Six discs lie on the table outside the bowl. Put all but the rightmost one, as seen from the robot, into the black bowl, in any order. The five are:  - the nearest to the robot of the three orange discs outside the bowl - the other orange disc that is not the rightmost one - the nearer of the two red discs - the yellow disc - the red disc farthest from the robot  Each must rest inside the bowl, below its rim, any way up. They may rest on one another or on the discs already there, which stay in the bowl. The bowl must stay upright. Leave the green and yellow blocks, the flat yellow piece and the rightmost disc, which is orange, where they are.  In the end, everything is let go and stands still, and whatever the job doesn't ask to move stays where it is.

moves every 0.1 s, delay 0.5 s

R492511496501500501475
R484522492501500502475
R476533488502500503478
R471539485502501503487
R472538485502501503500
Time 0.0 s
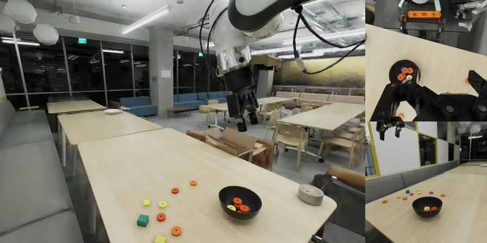C514 R546537373526595481435502424084e628464321

R472537485502502503500
R472537486502502504500
R474534487502502504500
R473535486502502504500
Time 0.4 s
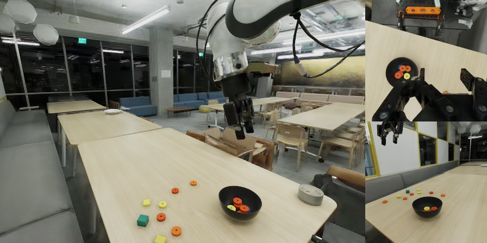C514 R542542372525595483436502423061e627464322

R472536485502502504500
R473534486502502504500
R472535485502502504500
R472536486502502504500
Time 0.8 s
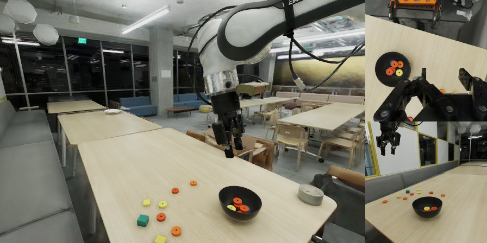C514 R535554368522596485437502423058e624465323

R473534487502502504500
R473535487502502504500
R472536487502502504500
R474534488503501503500
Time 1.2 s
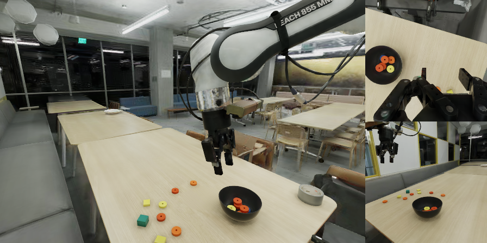C514 R527564364519597487437502423058e620465325

R473536489503501503500
R472537489504501503500
R473535490504501503500
R473536490504501503500
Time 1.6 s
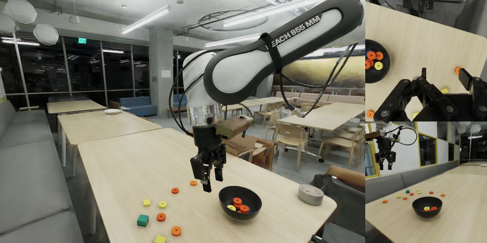C514 R519575360515598488436501423058e614467328

R472537490504501504500
R473534491504501504500
R472536490503501503500
R471537490503501503500
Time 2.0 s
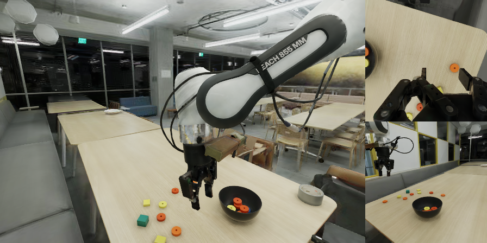C514 R512585357512599489436500423058e608469331

R471535491503501503500
R471537492503501504500
R471539492503501504500
R473537494503501504500
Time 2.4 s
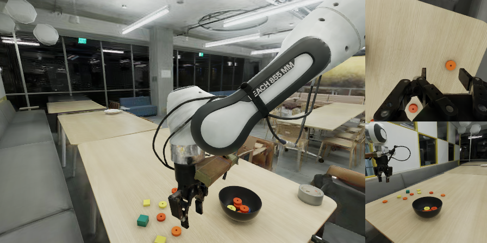C514 R505596353509599492436500423058e601472334

R476535495503501503500
R479531498504501503500
R482526500504501503500
R485521501503501503500
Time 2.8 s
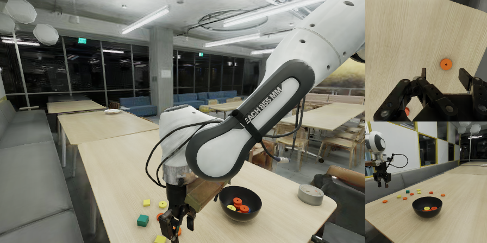C514 R498607350506600494436499423058e594477336

R487515502503501502500
R489512503502501502500
R490510503503501502500
R492509503502501502500
